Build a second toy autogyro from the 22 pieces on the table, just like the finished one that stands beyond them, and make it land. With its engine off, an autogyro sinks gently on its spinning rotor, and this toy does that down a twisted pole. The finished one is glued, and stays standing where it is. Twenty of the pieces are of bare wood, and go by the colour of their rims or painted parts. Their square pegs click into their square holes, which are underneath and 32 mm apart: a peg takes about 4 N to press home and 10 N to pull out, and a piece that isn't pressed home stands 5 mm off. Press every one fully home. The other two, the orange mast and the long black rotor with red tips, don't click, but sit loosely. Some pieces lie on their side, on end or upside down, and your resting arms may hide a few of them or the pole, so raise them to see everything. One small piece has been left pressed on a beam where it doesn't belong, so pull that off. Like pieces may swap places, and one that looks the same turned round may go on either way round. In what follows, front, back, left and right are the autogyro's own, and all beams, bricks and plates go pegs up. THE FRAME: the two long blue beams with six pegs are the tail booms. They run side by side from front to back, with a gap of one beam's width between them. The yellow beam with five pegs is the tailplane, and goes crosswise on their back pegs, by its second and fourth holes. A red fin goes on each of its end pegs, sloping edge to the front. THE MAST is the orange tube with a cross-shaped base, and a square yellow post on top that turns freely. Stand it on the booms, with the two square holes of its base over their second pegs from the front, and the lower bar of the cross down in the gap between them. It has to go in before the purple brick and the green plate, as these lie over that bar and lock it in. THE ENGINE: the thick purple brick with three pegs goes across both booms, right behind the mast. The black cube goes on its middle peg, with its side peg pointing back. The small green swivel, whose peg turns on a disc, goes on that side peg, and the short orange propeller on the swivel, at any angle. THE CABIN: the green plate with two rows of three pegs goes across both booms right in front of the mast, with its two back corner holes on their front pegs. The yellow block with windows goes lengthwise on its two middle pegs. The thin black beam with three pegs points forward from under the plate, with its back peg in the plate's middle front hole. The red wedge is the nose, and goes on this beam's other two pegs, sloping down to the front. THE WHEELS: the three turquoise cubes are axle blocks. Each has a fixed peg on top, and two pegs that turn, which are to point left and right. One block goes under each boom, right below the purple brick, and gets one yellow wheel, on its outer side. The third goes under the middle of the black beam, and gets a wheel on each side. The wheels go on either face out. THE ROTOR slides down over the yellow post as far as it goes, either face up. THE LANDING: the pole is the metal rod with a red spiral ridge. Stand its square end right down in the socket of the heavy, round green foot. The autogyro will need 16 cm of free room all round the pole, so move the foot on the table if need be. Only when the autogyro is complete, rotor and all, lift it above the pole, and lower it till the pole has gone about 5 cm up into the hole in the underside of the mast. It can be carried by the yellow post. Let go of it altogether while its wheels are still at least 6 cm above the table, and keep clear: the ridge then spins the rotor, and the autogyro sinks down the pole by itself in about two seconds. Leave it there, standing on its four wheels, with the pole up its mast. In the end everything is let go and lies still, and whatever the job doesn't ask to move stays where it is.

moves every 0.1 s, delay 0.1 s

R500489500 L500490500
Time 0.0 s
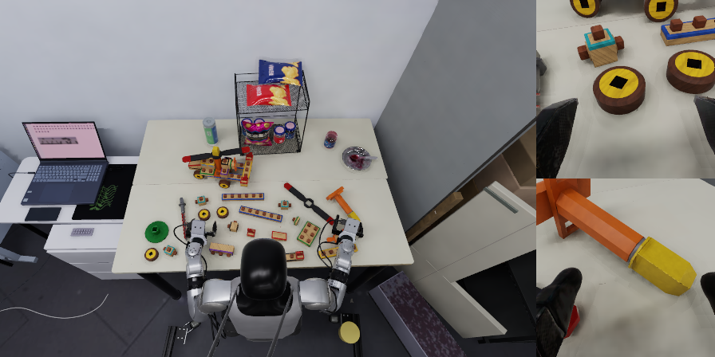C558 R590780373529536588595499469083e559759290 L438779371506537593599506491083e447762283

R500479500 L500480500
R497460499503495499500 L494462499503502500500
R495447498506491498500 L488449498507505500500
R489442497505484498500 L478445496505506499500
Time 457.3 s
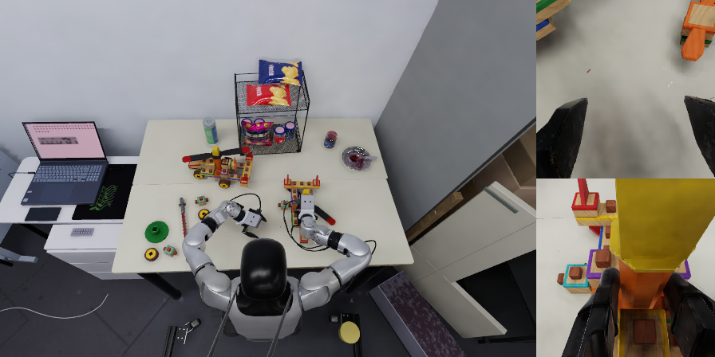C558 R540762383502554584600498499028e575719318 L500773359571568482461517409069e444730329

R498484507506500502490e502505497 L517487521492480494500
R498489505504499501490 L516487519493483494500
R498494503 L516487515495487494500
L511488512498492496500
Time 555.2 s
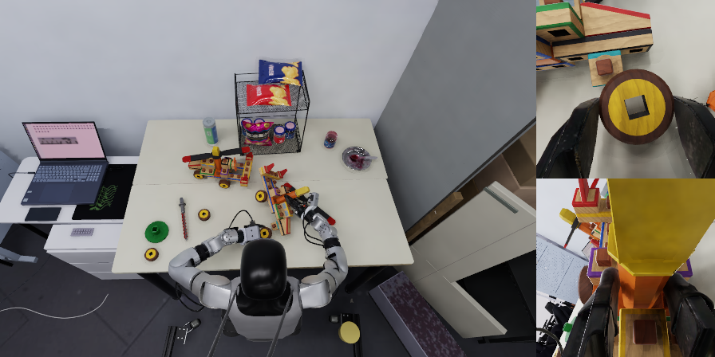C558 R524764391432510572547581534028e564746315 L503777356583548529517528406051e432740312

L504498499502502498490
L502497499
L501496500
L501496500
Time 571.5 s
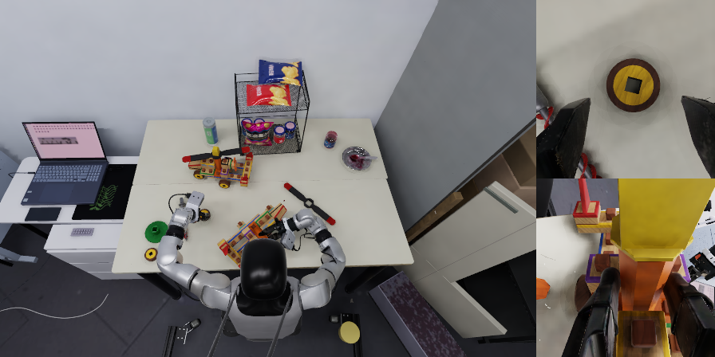C558 R499758343414543472450419529028e561742321 L434775377516587546595499468065e427724314

hold
L501507502
L501513504
L501519506
L501522507
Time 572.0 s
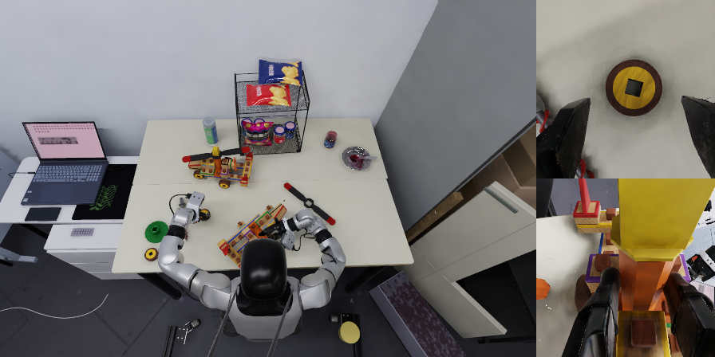C558 R499758343414543472450419529028e561742321 L434778378516587546595499468065e428725315

L501520507
L500517506
L500512504
L500509502
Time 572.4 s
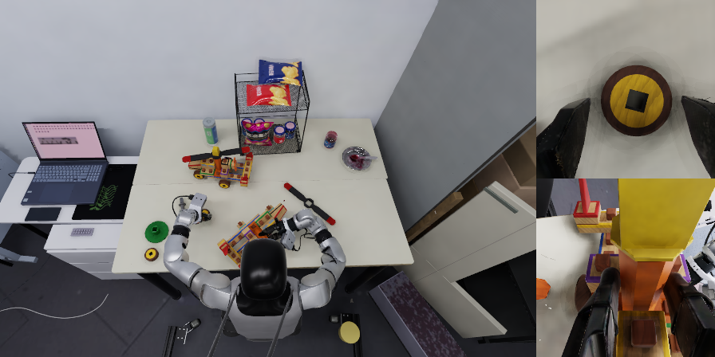C558 R499758343414543472450419529028e561742321 L435784380516587547595499469065e430729317

L500505501
L501504501
L502503500
L502502500
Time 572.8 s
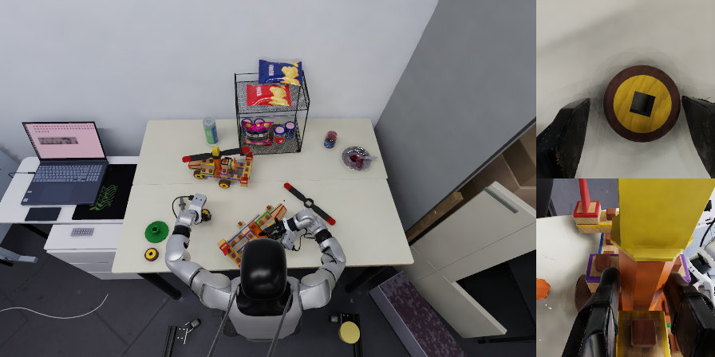C558 R499758343414543472450419529028e561742321 L434786381516587547595499469065e431730317

L502501500499500501460
L502501500499500500460
L502501500499501500460
L502500500500501500460
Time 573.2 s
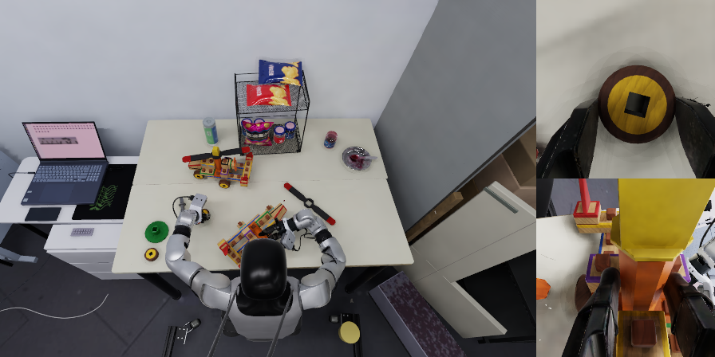C558 R499758343414543472450419529028e561742321 L435786380516587546595499469051e431730318

L501500500500500501460
L501500500500500500460
L501490499
L501479499
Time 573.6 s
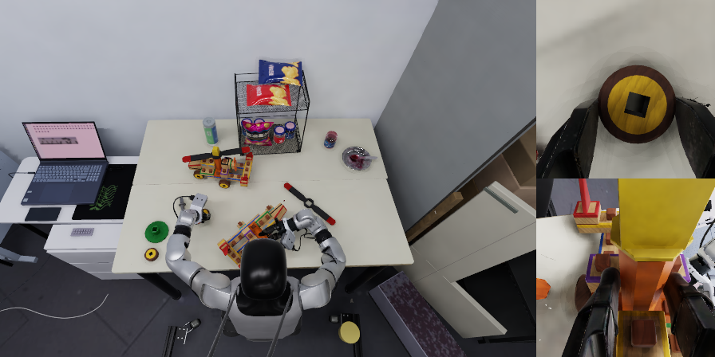C558 R499758343414543472450419529028e561742321 L435786380515588546595500469051e431729317

L509468494500504492490
L516461490501508485490
L522462483500512481490
L527462482501515480490
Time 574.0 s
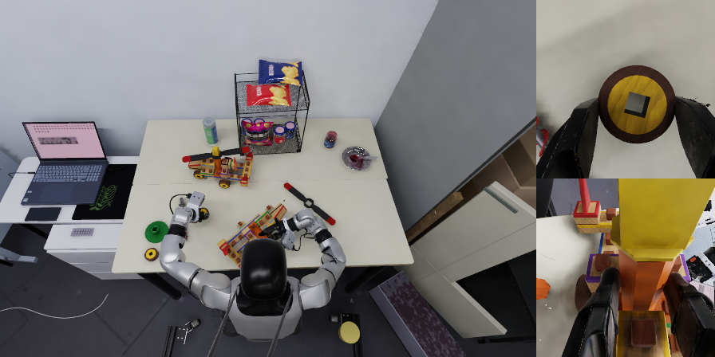C558 R499758343414543472450419529028e561742321 L436777377525586544593491464051e428724315

L529464481501517481490
L529465480502518482490
L529468478502518484490
L529470476502519485490
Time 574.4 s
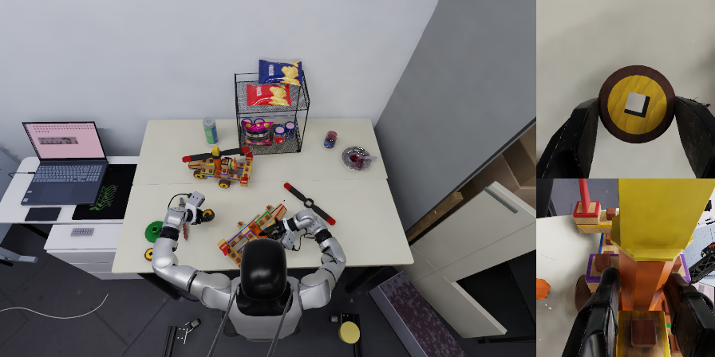C558 R499758343414543472450419529028e561742321 L445765370550578536581472448051e425720310

L530475475501520486490
L529477475500520486490
L519485484500513491490
L517489485500511492490
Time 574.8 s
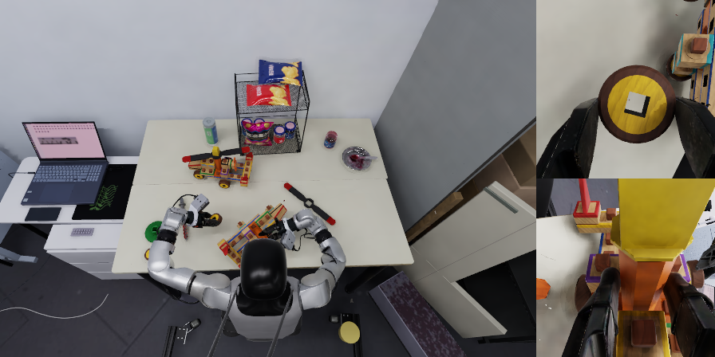C558 R499758343414543472450419529028e561742321 L454758362569569522561461431051e423717307

L517491485500511492490
L518491483500512492490
L512492490500508495490
L510495492500506496490
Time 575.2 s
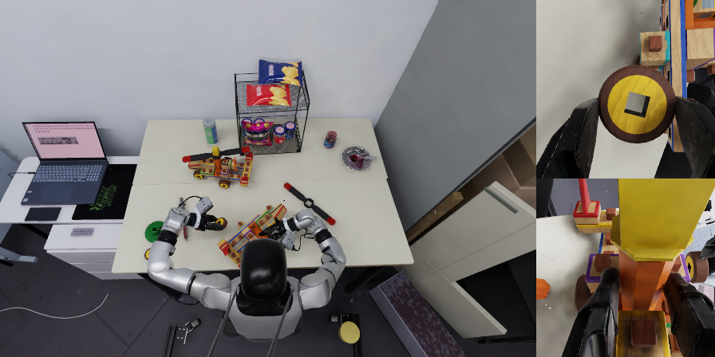C558 R499758343414543472450419529028e561742321 L460755356576564512549456425051e423717307

L510498493500505496490
L511499492500506496490
L510499493499505495490
L509498494499504496490
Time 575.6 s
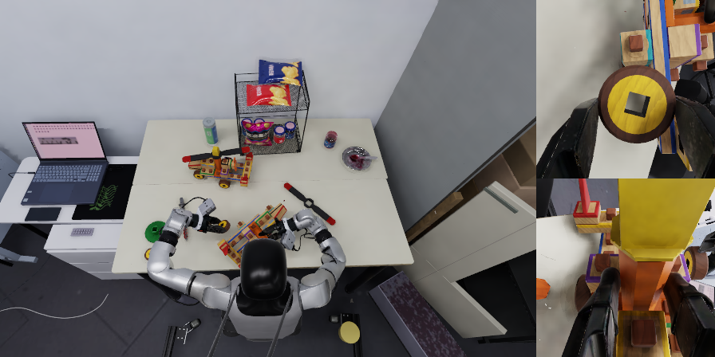C558 R499758343414543472450419529028e561742321 L463755354579561506542454422051e423717307

L508499494499504496490
L508499494499504496490
L508499494500504496490
L506499496500502497490
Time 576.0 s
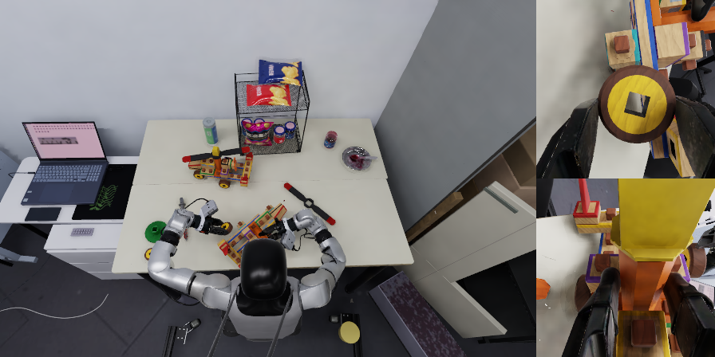C558 R499758343414543472450419529028e561742321 L465756352581559502537451421051e423718307

L504498498
L502497500
L501497500
L502497500
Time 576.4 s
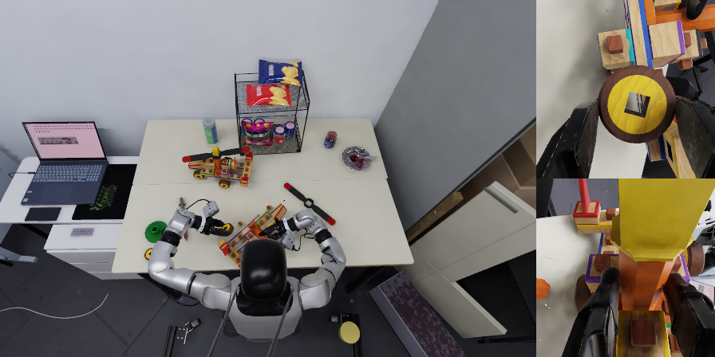C558 R499758343414543472450419529028e561742321 L466756351581558500535451420051e423718307

L502497500
L501498501
hold
hold
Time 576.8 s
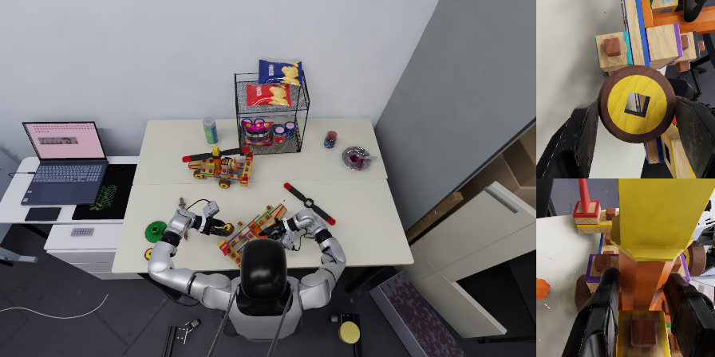C558 R499758343414543472450419529028e561742321 L467755351582557500535450420051e423718307

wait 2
R500493500 L485503505504497504490
R500486500 L471505510507493508490
R499486499 L471506510507493509490
R497485498499502502490 L469506512508493510490
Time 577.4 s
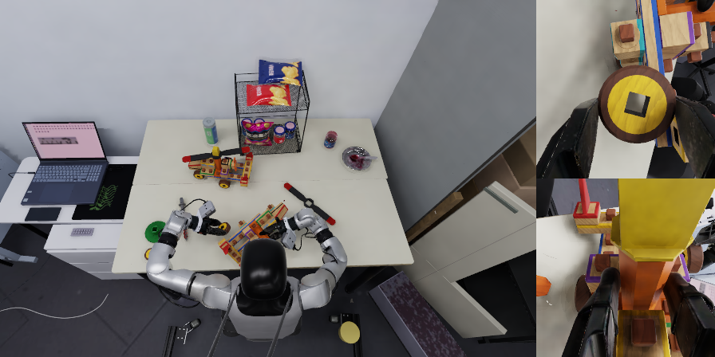C558 R500756344414544473449419530028e562741321 L461756353580560506540455420051e422718305

R497486499499505503490 L465507513509493511490
R498488500499505503490 L470505511508494509490
R497494501498507505490 L469505511509494510490
R498500502497510505490 L465506513510493512490
